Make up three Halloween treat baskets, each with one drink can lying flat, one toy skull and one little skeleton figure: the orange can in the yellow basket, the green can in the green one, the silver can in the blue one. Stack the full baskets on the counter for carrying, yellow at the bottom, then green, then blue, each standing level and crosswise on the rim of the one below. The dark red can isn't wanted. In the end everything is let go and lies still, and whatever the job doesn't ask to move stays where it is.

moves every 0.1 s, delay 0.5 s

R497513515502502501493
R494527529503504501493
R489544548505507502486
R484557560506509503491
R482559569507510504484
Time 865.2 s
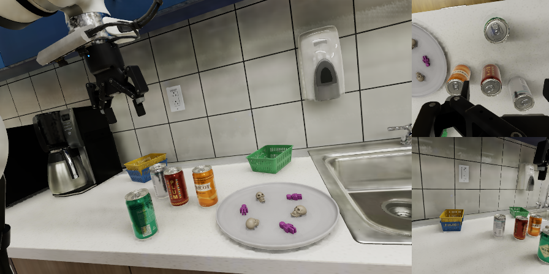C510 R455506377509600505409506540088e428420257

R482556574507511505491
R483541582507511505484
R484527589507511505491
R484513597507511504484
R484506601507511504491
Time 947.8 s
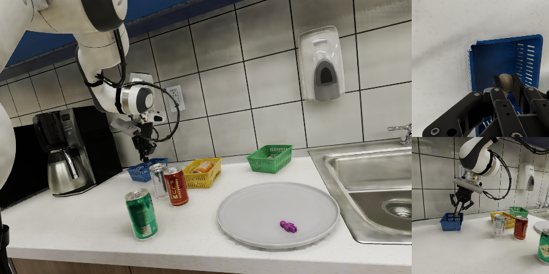C510 R424551474472594521428465560019e450448347

R500486500499498497490
R499487500500498497490
R499489499
R500492498
R501495496
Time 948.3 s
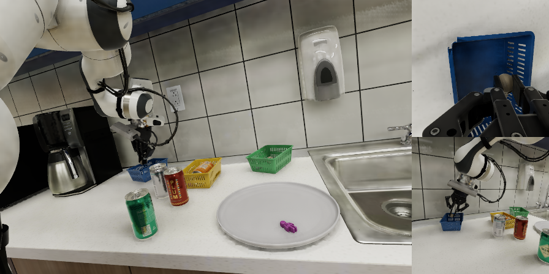C510 R421553478471593522428464559019e449454351

R503497496
R503498496
R503499497
R502501497
R501501497
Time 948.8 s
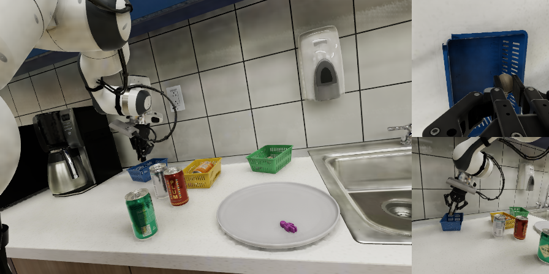C510 R421551479472594521426465558019e449454351

R500502497
R500501498
hold
hold
hold
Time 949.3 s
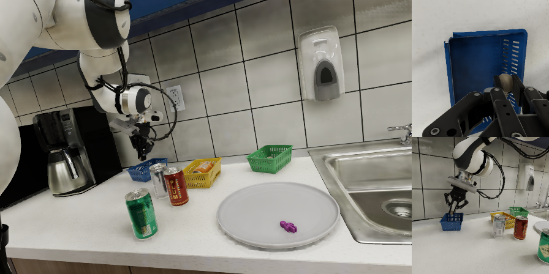C510 R421550479473594521426466558019e448453351

hold
hold
hold
R503508509
R507516517
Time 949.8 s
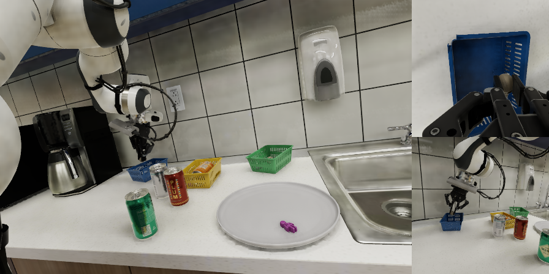C510 R422550478474594521426466558019e448453351

R510526527
R511534536
R509540539
R508542539
R505538533500497501490
R503532528500497501490
R501522522501497501490
R501515517501497501490
R501509512501497500490
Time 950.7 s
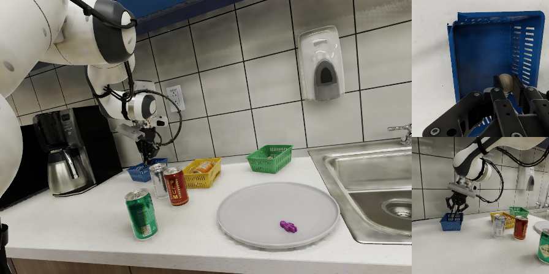C510 R425557484474594521427467560019e448461355

R502506509500497500490
R502505507500497500514
R502505506500497500507
R502495501500497500507
R502485496
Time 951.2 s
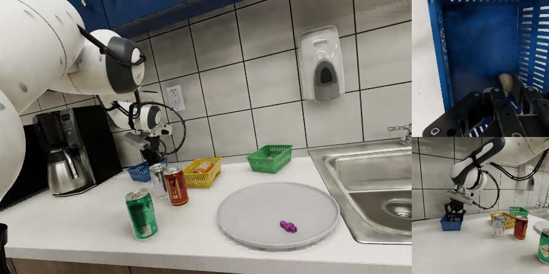C510 R426566490474594521427466560019e448473360

R501467491
R501451484
R508444470499495499500
R515444457498493499500
R530456440498488498500
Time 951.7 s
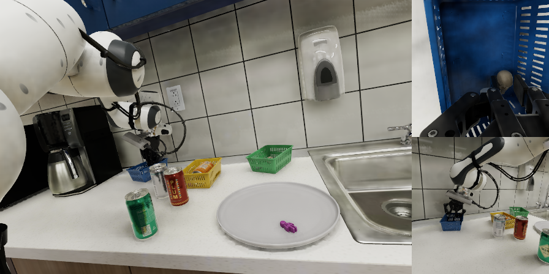C510 R425566490474594521427466559025e447473360

R540468427498485498500
R547478417498483497505
R549483412498482497505
R548485411499481497505
R545485412500481497500
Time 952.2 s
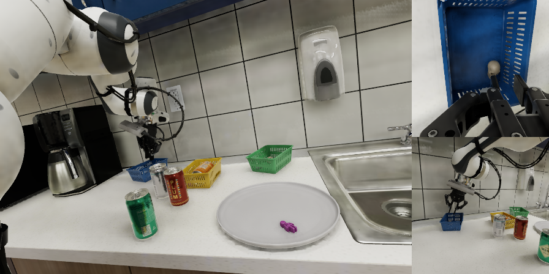C510 R428551487475595522424467556025e449462355

R544486414501481497500
R544487416501481497500
R544489418502481497500
R544491419502481497500
R543492420502481496506
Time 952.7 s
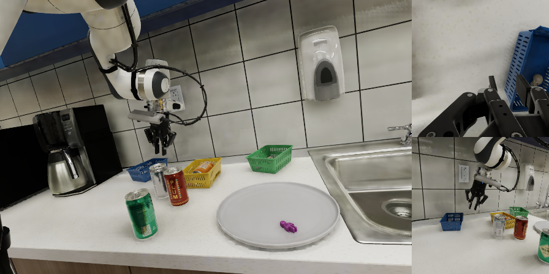C510 R446545464478597514413474542031e456443341

R543493422503481496506
R544492424503481496506
R545492425503481496500
R547493426503481495500
R547494427503481495500
